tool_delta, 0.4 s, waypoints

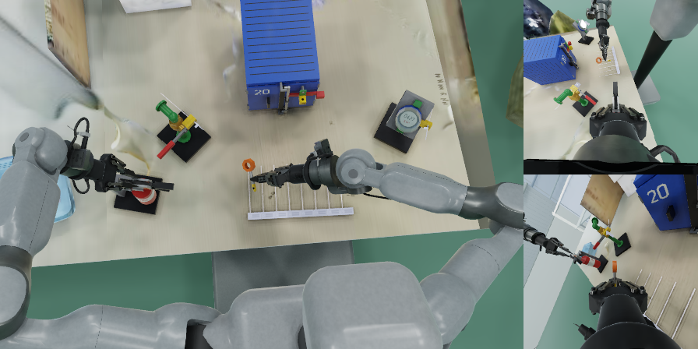R -26 1349 267, -82 57 3, 52 73 44, 9. L -322 1253 239, 50 87 -5, -12 1 -99, 21. Camera 1492, 0 98 20, 100 0 0

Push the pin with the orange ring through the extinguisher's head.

R500500500500500500491 L475498485503510501479
